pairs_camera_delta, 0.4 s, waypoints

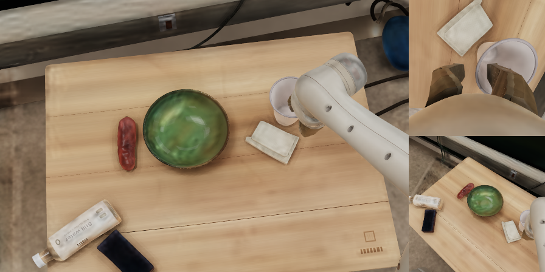R 219 -46 1315, -7 17 98, -36 -92 14, 57. Camera 1334, 0 -35 -94

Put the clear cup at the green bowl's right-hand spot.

position x=-1 y=+3 z=+12 rotation rx=-0.1 ry=+0.0 rz=+0.0 grip=-42
